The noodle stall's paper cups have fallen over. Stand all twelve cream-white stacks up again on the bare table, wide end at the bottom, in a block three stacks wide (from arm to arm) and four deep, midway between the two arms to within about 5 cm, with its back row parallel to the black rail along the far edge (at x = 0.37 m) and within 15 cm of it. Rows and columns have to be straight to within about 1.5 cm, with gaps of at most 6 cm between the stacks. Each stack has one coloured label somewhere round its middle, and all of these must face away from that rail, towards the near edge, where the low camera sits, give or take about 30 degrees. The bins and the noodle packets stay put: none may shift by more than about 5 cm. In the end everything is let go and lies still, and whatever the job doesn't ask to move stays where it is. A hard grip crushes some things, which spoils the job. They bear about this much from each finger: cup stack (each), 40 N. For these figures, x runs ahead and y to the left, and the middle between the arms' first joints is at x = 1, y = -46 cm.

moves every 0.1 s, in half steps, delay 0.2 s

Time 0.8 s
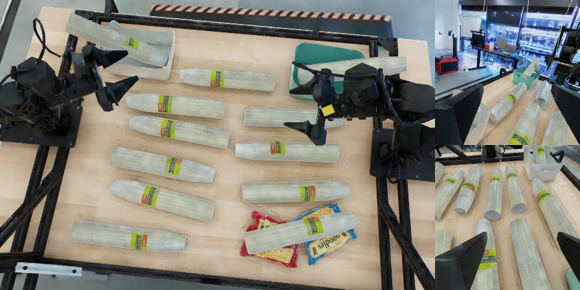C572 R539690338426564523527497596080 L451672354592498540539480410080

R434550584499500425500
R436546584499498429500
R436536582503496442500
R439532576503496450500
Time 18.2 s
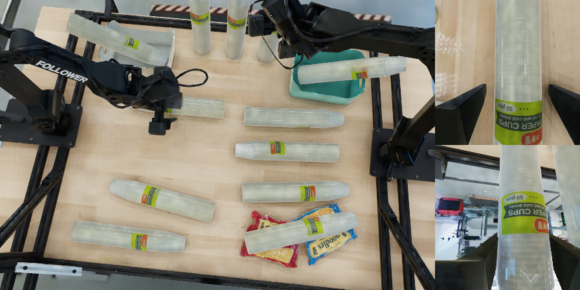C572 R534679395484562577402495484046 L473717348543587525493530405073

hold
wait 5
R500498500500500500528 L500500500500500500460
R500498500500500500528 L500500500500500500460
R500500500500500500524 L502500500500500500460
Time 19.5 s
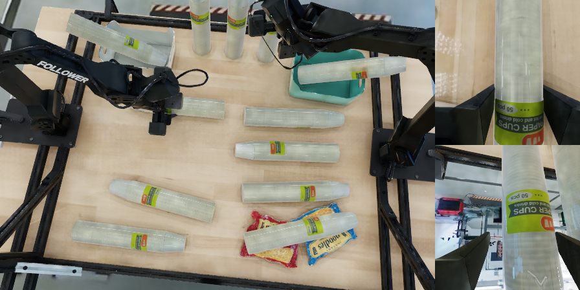C572 R534679395484562577402495484073 L473717348543587525493530405047

R502490488 L500484500
R505482474 L502468502
R509466451 L505438505507504505490
R514452435 L506416511514508511490
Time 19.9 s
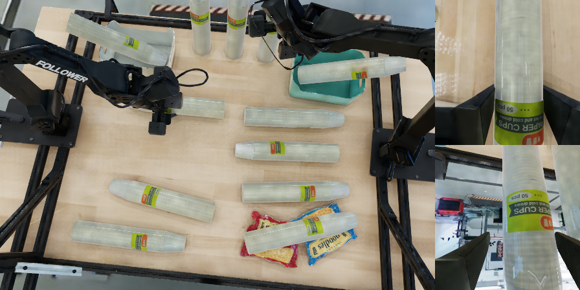C572 R534677393484562576402495483073 L473715348543587525493530405047

R519468440491506506500 L520420526533522522490
R523488451484512509500 L528438538547530533490
R542522461467530516500 L539450544554536540490
R553542463455544524500 L541456544555538545490
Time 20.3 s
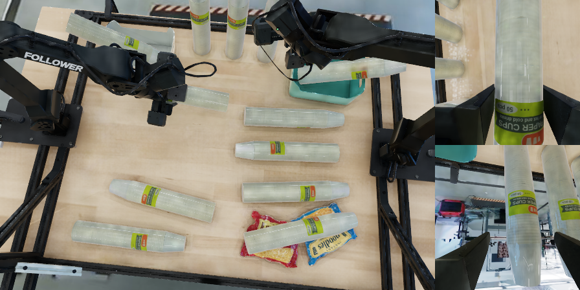C572 R538671382485566574401491488073 L477700352534587536475546415047

R560548470452558530500 L545460543553536544490
R559548478454562528500 L545460541551536542490
R556544484459566525500 L547462535547534541490
R553542487463568524500 L547466535545532541490
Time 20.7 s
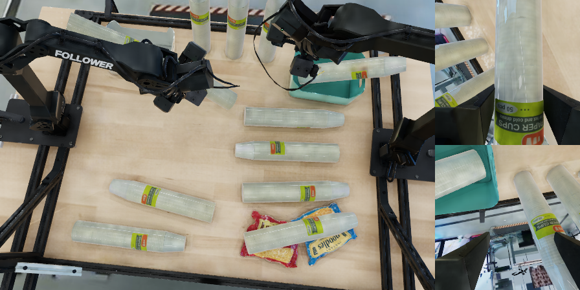C572 R549679376495584554407475529073 L486693360522578559440558445047

R551542487465572522500 L548466529543530540490
R549540489468574521500 L548468527541528540490
R549538489471574515500 L549470523539526542490
R547536490473576513500 L551474521539526544490
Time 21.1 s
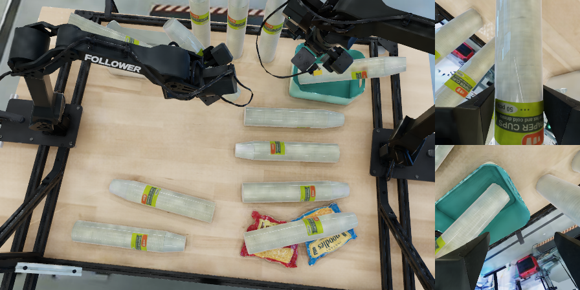C572 R560687374502594533438476575073 L496687366517563576416549478047

R545534490476576510500 L549480519536524545490
R543532489476578508500 L550484517534522547490
R538526491479568502500 L545490512527518540490
R534524494484558499500 L539492509522516535490
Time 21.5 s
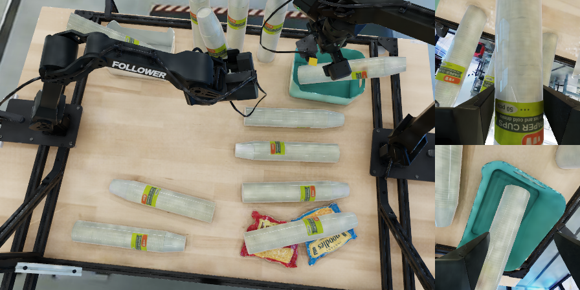C572 R571694373508599514487487598073 L506684370514548587402522504047

R521516496490538500500 L528496505514510523490
R513510496492526501500 L516498503508506514490
R507504497496512499500 L506498501503502505490
hold
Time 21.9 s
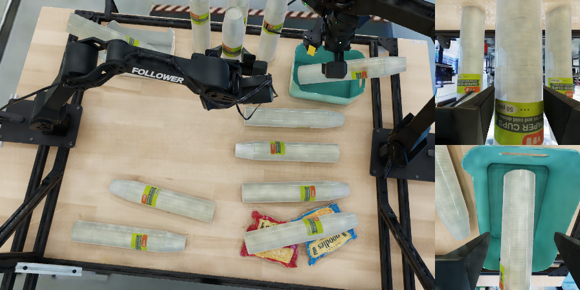C572 R576698372510599502517496598073 L511683371513541590401504513047

hold
hold
hold
hold
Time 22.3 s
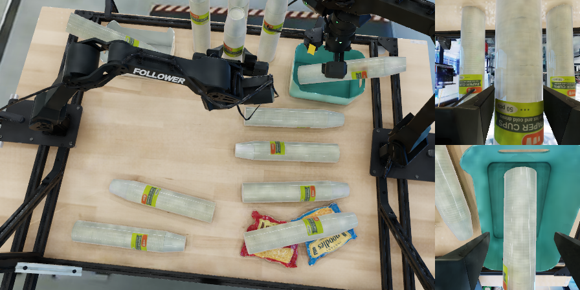C572 R577698371510599501519497598073 L511683371513540591401502514047

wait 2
R510522500 L500510500
R520542502500500498500 L500522500
R526554501 L498528502500500502490
R529554499 L500530500
R523542498 L500522500
R514526499 L500514500
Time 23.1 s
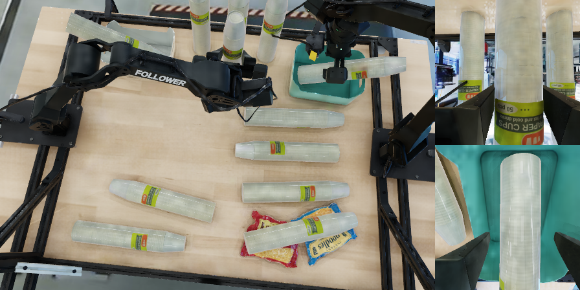C572 R581708371511599501519497598073 L511687372513540591401502514047

R504510499 L500506500
R502502498 L500504498
hold
hold
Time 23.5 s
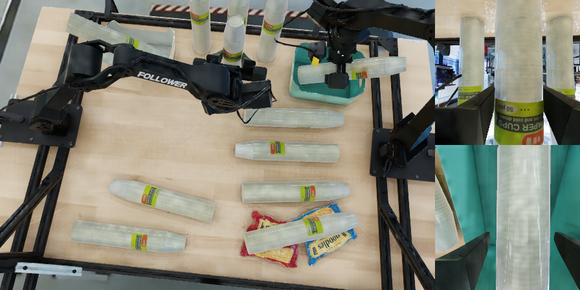C572 R583711371511599501519496598073 L511689372513540591401502514047

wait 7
R500502500498502500460 L500500500500500502528
R500502498498500500460 L500500500500500502528
R500500500500500500460 L498502502498500500524
R502500498500500498460 L500500500500500500506
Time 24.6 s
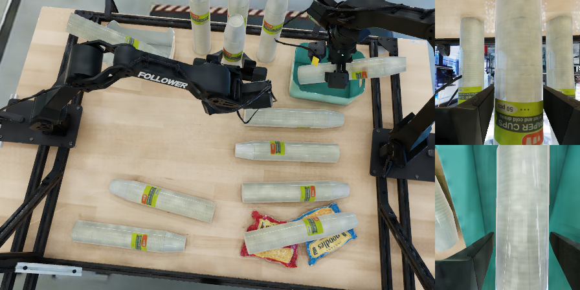C572 R583711371511599501519497598050 L511689372513540591401501514067

R500500500500500500460
R500500500500500500460
hold
R500482500 L497496483
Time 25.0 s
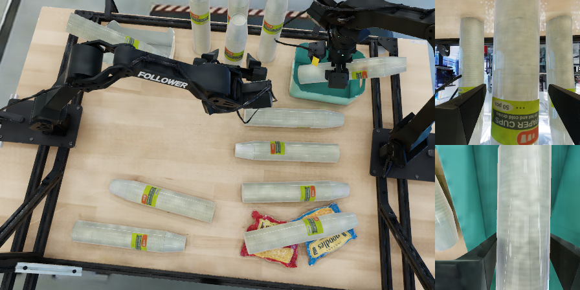C572 R583711371511599501519497598049 L511689372513541591401501514073

R500464500 L496488469
R495430493502512500490 L491474437498500498500
R491408484504524501490 L486466418
R474416465508552503490 L497466414489502480500
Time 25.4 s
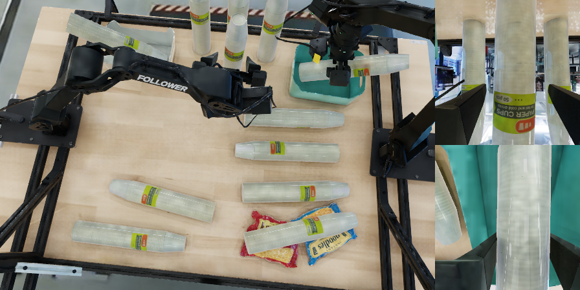C572 R583704371511599502520496598048 L511687366513541590401502514073

R462436450509572506490 L510478421479504462500
R440458448512582512490 L526482425466506441500
R426468450511582518490 L533484419458508431500
R411480455511580526490 L539484418450512428500
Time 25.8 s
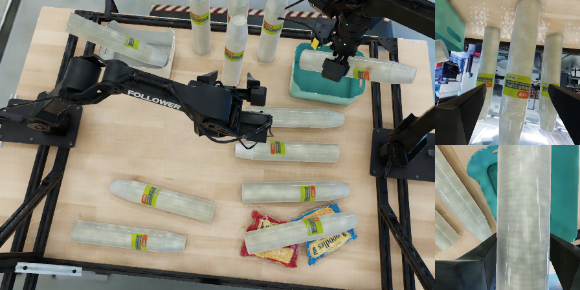C572 R577690362510599503561492579048 L512681349525548584404526514073

R399484461512578533490 L541484418448514430500
R394488467512578537490 L541478418447518433500
R390492466510576536490 L542474416447520435500
R399494472506566534490 L536468425454522443500
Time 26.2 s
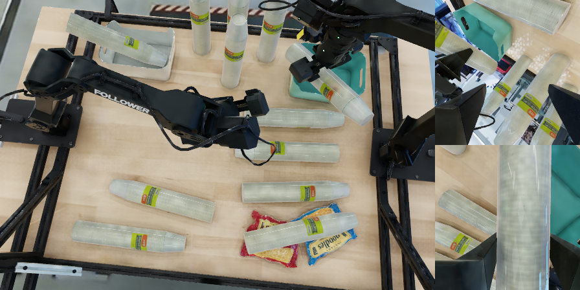C572 R558687353493599511594503535048 L520678332557554562430571503073

R411494476506556532490 L532470437460520450500
R441494487504538521490 L520476459474514465500
R463496491502526513490 L511486474484508479500
R484498499501512506490 L504492489492504490500
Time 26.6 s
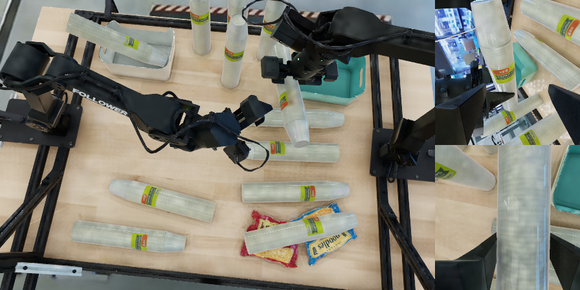C572 R541686347479595521597522496048 L527672319581543539458590488073

R492498501 L501498496
hold
hold
hold
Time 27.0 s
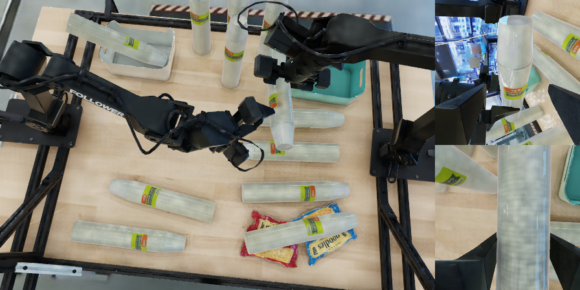C572 R539686347478595522597524492048 L527671318583542536461591485073

hold
L523508510
L547514519498502500500
L562522528
L564528528
L548522517
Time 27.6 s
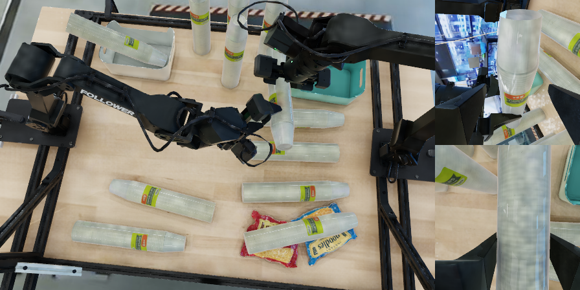C572 R539686347478595523597524492048 L534674321584542535461591484073

L528510511
L511504504
L504502501
hold
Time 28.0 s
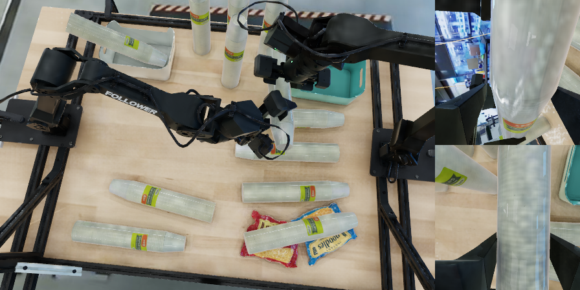C572 R539686347478595523597524492048 L541677324584542535461591484073

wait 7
L502500500498500500492
L502500500498500500492
L500498500500500500485
L500498500500500500485
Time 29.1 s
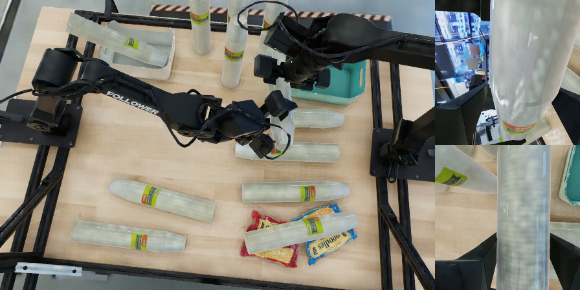C572 R539686347478595523597524492048 L541677324584542535461591484067

L500500500500500500485
L500502500500500500485
L500500500500500500485
L500500500500500500485
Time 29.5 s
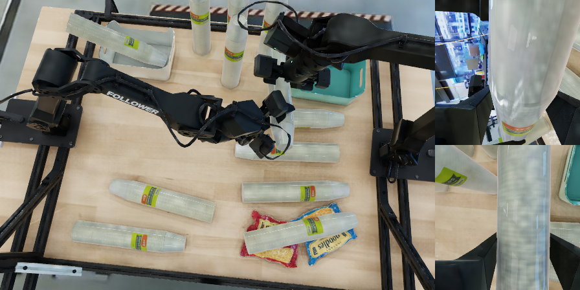C572 R539686347478595523597524492048 L541677324584542535461591484051

L500498500500500498485
L500498500500500500492
L500502500500500500492
L500498500500500500492
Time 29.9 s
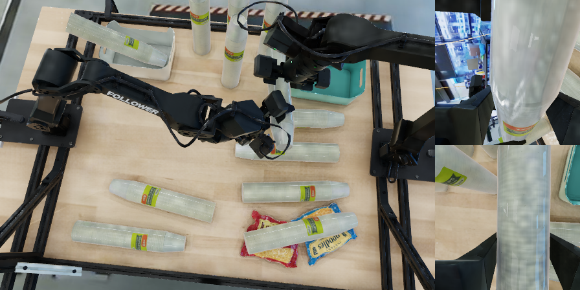C572 R539686347478595523597524492048 L541677324584542535461591484050

hold
hold
hold
hold
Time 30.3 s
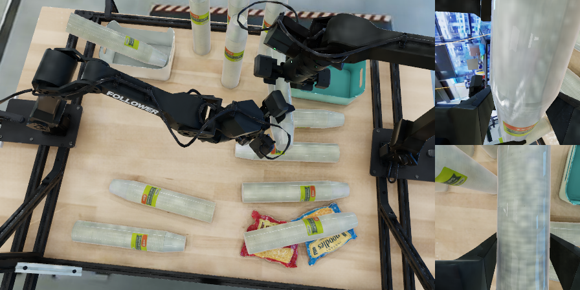C572 R539686347478595523597524492048 L541677324584542535461591484050

R500500500500500500526
R500500500500500500526
R500500500500500500523
R502500500500500500506
hold
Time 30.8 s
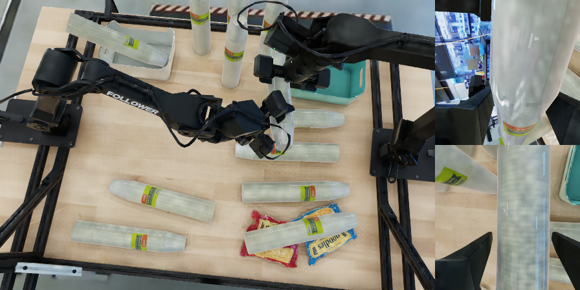C572 R539686347478595523597524492072 L541677324584542535461591484050

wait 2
R505486497
R507470493
R514442488 L489500492491498496490
R521422486 L481496484481496491490
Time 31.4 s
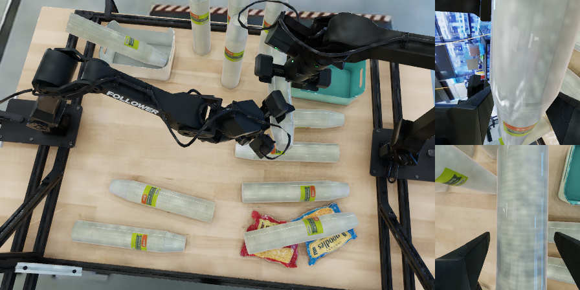C572 R540683347478595523597524492073 L541677324584542535461591484050

R521438486503492496500 L460494472459492482490
R518466489503484494500 L443488469441490477490
R518504489506464489500 L431484485429482475490
R516526489509446485500 L430484504427476477490
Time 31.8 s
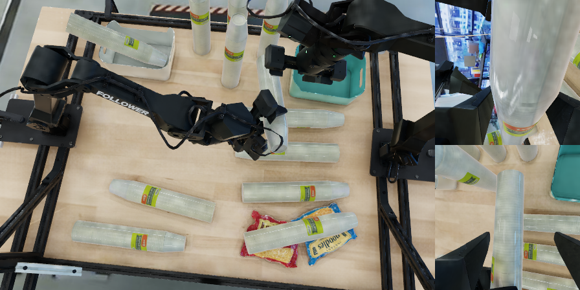C572 R543672344479595522597522497073 L534676320586541530472587459050

R514546488512434480500 L426488535429466477490
R512552488512432478500 L423490555431460477490
R511560486513428476500 L422494583439452479490
R508566487515424474500 L424494604445446480490
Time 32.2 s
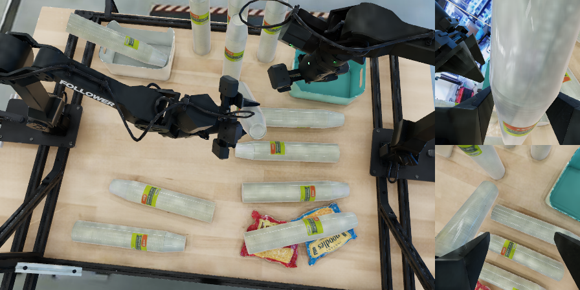C572 R546679343481596520592510539073 L519672325587540529500559419050

R504572487513424474500 L428498619453442479490
R500570488513426474500 L430498626459442478490
R500568488511428472500 L430500626465442477490
R498566489511430472500 L430500626468442476490
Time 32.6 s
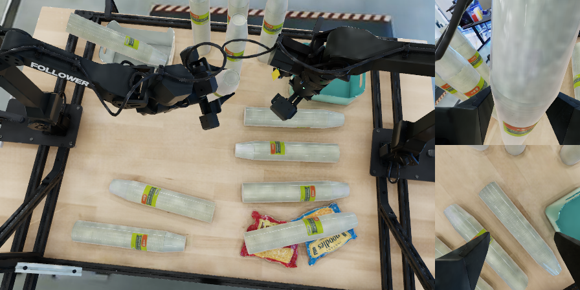C572 R546692341488597520560491580073 L505671349577541549541527413050

R499558492511438475500 L437500611474450477490
R499550492508448479500 L446498594477458480490
R499534496505464485500 L463500560486472487490
R498522498504478491500 L475500538493482493490
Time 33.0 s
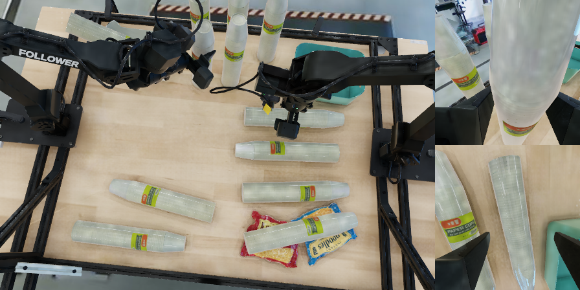C572 R544703339495597523517479596073 L492670371563541566572503430050

R498508500503490496500 L489502516496492497490
R500502500 L497502506
hold
hold
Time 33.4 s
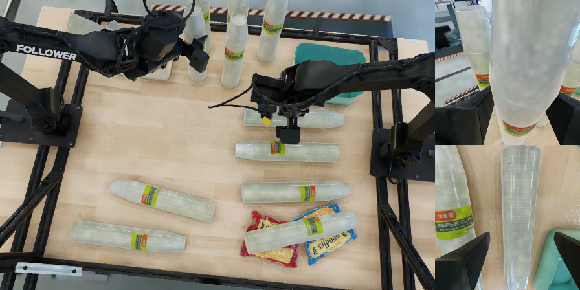C572 R544706339496597524507477597073 L489670376558541570577498437050

hold
R499522506 L502508500
R498546512 L504516501
R501562514 L502526502500500498490
R501566514 L500528502
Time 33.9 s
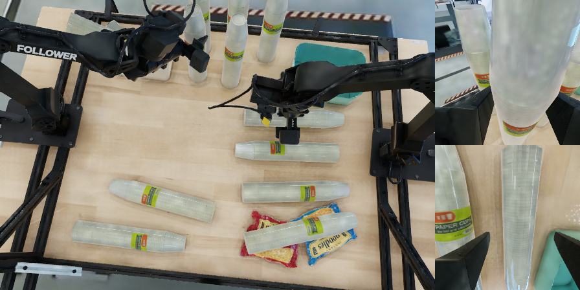C572 R544710340496597524507477597073 L489672376558541570577498437050

R502548511 L500522502
R499530504 L500512500
R500512502 L500504500
R502506500
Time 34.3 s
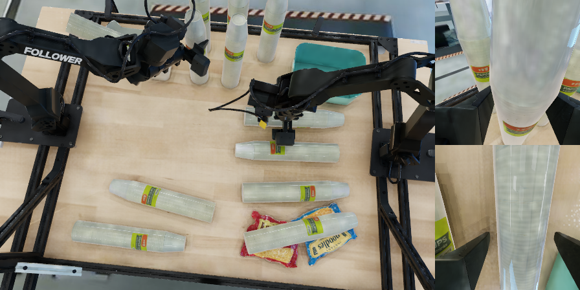C572 R544720342497597524507476597073 L489675377559540570577497437050

hold
hold
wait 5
R500500500500502500460 L500500502500500500525
R500500500500502500460 L500502500500500500525
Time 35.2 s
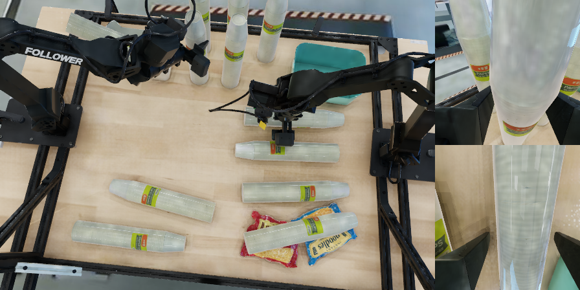C572 R544720342496597524507476597073 L489676377559540570577497437050

R500500500500500500460 L500500500500500500518
R500500500500500500460
R500500500500500500460
R500500500500502500460
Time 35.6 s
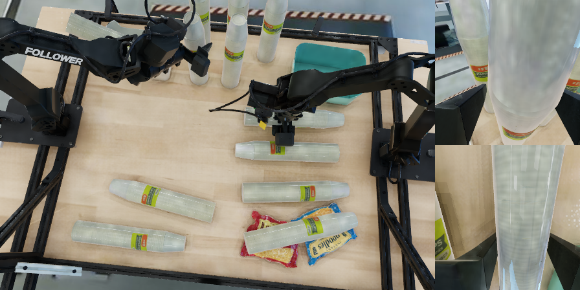C572 R544720342497597524507476597049 L489676377559540570577497437072

hold
R498482502 L490494488
R500468502 L482488476
R489438496495504503490 L465476455
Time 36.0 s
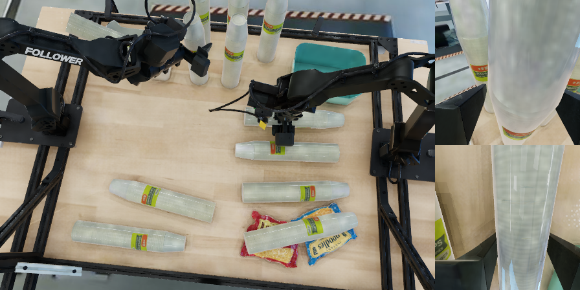C572 R544720342497597524507476597049 L489675376559540570577497437072

R481418492491510506490 L450468440
R456428486477524514490 L459482421504508513500
R441450479467536516490 L478496411509518526500
R427466475460542517490 L500514390520534544500
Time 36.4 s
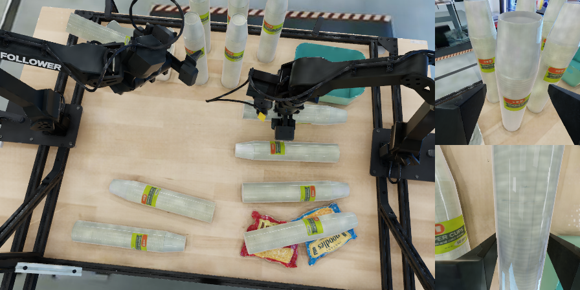C572 R540706341495598518515483597049 L481671364559541569576499435072

R423470474460542517490 L511522374531544554500
R421474475460542517490 L516528367536548557500
R420476473459544515490 L518530367539548556500
R420474471457544513490 L519528371541548552500
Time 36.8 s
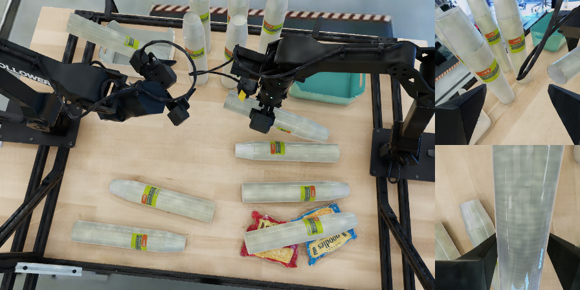C572 R526702335484599493544513589049 L483674340562550561549536421072

R418472471457544511490 L521526372542550550500
R412472468458542507490 L526520377546550549500
R411476465461540501490 L529514383548548547500
R413486462472536499490 L531506408546540539500
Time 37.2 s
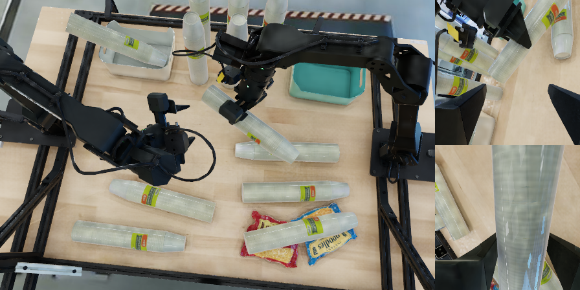C572 R510698329472592472566539564049 L488680314562556555502568427072

R420494459480530496490 L533498431541532532500
R445498468488520498490 L526494460529520521500
R463498479494514499490 L516496477520512514500
R483500491498506500490 L508498491509506506500
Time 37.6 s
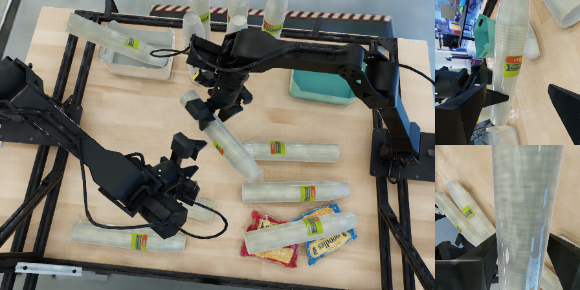C572 R495697321467588465579546541049 L494681299562555556469582453072

R494500497 L503498496
hold
hold
hold
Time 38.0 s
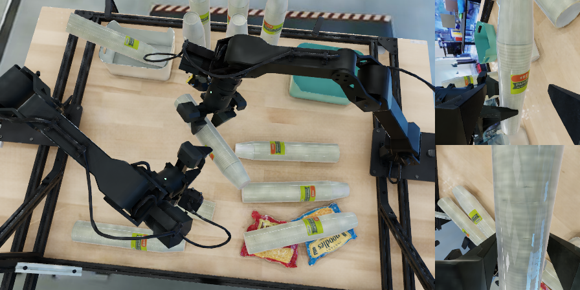C572 R493697320467588465580546539049 L495681298562555556466583457072

R498496498
hold
hold
hold
hold
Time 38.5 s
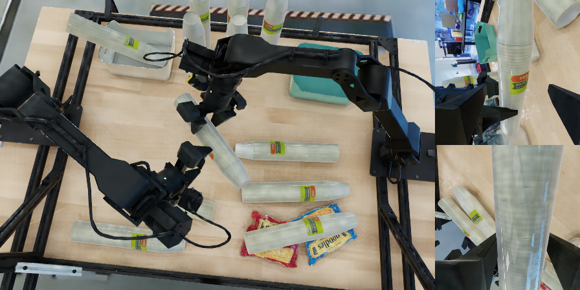C572 R493697320466587465580546539049 L495681298562555556466583457072

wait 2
L517512517
L533526532
L543536540
L548536539
L535528529
L521518518
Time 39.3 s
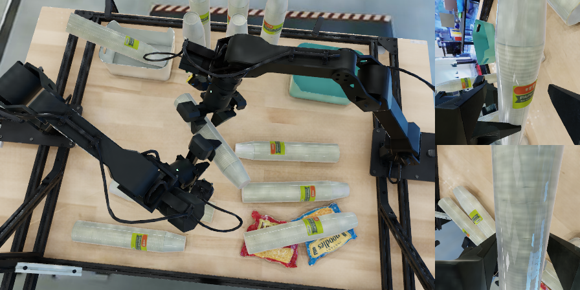C572 R493697320466587465580546539049 L502687305562555556466583456072

L509508504
L504502503
hold
hold
